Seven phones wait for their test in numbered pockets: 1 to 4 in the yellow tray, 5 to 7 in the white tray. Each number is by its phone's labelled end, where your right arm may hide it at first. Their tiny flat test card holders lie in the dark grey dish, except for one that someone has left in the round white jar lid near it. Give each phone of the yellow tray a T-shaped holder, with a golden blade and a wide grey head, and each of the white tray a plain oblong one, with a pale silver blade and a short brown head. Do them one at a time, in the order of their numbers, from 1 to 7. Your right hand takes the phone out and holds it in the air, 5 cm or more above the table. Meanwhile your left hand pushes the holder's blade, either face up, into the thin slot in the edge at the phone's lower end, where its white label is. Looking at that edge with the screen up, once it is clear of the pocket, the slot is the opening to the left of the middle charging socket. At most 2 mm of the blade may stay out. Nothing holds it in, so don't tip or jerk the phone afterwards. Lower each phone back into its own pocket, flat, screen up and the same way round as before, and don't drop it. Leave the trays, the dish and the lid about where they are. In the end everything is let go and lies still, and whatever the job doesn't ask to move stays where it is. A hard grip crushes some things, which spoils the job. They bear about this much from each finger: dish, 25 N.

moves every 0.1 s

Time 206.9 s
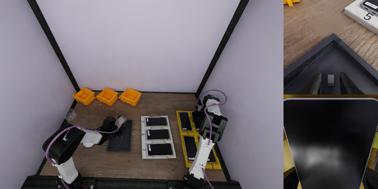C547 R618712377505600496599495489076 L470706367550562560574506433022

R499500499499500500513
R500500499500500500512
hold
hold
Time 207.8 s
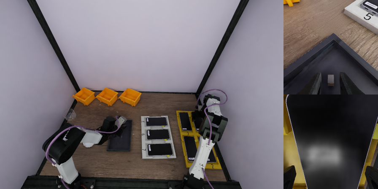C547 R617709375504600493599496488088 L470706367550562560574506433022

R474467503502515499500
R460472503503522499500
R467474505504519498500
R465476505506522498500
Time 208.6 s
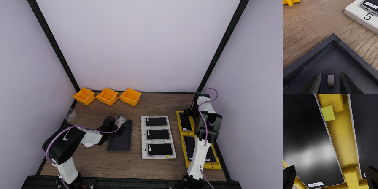C547 R598705372502599488592493461088 L470706367550562560574506433022

R472485510507522498500 L499504500
R467484510507524499500 L499505500499500501500
R465483511508526499500 L498507499
R472485509507522499500 L498507499
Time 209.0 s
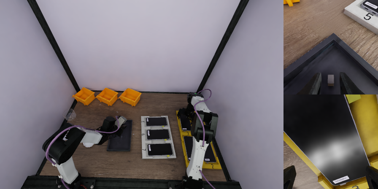C547 R586705372502599487581491443088 L470706367550562560574506433022

R467484509507524499500 L498509499498500501500
R462484510508526499500 L498510499
R456485508508530499500 L498511499497500501500
R451485507507532500500 L498512498497500501500
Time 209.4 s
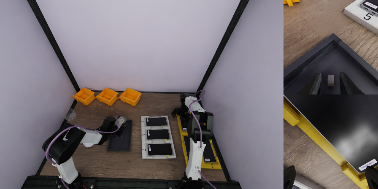C547 R574705371502599487568489428088 L470706367551562560573506432022

R465484510508526500500 L498512498497500501500
R466485510507527500500 L498513498497499502500
R465486508507529500500 L497514498497499502500
R473487507506524500500 L497515498497499502500
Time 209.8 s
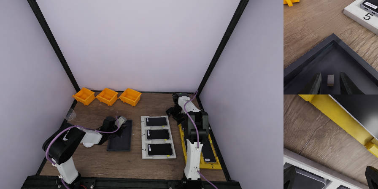C547 R563704372501599488551490414088 L470706367551562560573506432022

R466486506506524501500 L497515498496499502500
R461486506506526501500 L497516498496500502500
R471486506506522501500 L497516498496500502500
R465485506507524501500 L497516498496500502500
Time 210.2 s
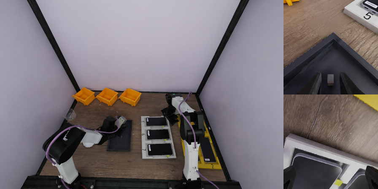C547 R552704371500599488535489407088 L470707367551562560573506432022

R462485507507526501500 L497516498496499502500
R470485507506522501500 L497515498496499502500
R468486507506522501500 L498514498497500502500
R470486509506522501500 L498508499
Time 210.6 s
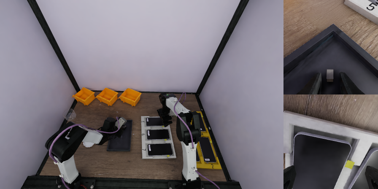C547 R543704370499599489520489403088 L470710366550564558573505432022

R471486511507522501500 L499503500
R478486513507518501500 L499503500
R482493512506514501500 L499503500
R488498512506511501500 L499503500
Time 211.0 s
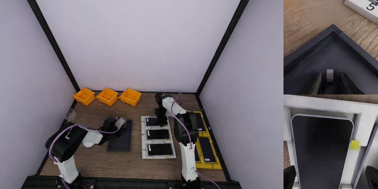C547 R536703370498600491504491400088 L470710366550564558573505432022

R490502512505509501500 L499503500
R490504511505507501500 L499503500
R490506508504506500500 L499504500
R492509507502505500500 L499504500
